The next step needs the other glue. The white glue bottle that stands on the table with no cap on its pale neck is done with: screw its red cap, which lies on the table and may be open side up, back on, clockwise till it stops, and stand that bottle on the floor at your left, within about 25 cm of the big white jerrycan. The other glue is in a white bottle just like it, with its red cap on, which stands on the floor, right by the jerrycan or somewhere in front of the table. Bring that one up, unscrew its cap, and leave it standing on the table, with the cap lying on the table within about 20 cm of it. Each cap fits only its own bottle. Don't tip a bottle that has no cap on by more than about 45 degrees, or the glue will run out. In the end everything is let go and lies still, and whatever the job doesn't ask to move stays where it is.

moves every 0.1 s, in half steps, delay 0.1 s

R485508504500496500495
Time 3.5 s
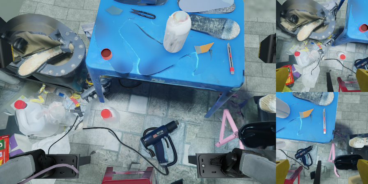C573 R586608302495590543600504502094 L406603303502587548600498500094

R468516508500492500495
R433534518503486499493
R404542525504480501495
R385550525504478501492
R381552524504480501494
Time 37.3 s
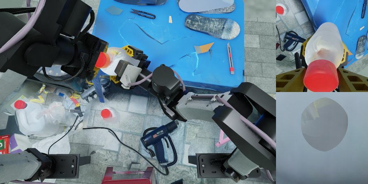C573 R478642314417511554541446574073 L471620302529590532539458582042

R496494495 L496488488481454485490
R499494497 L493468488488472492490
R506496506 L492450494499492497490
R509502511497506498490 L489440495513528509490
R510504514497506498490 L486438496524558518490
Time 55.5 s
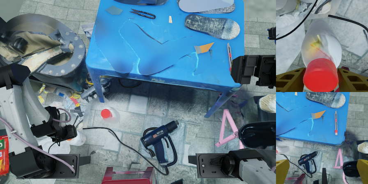C573 R571612295494584555600504506094 L405751264502600496595499532043

L499500502500500500524
L499502502500500500515
L497502508
L497502508
L497502508
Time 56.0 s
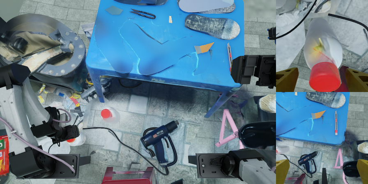C573 R571612295494584555600504506094 L406751263503600495595499532065

L497490508
L496480509
L501452510502502501500
L504428508504504501500
L531418501506518502500
L556420492504530501500
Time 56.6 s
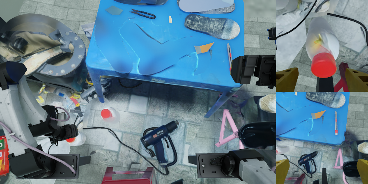C573 R571612295494584555600504506094 L406743263502600496596499529065

L589428478503544499506
L608436475504550501506
L610454501503548499500
L605470534506538499500
L597492588509530497500
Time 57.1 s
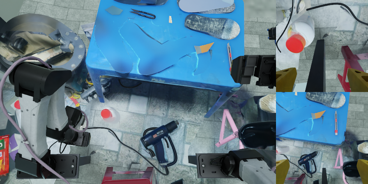C573 R571612295494584555600504506094 L426730259499600493599500485071

L598508627513530494500
L593514638512534493500
L593516638512540493500
L575526615508540496500
L558540586504536498500
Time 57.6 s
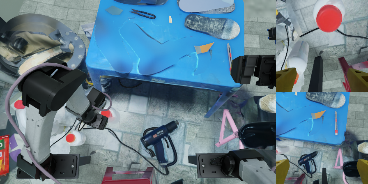C573 R571612295494584555600504506094 L446731283500600498593499464071

L527546539499524502500
L511542512498516503500
L501528498498510503500
L498518499499506502500
L501510503
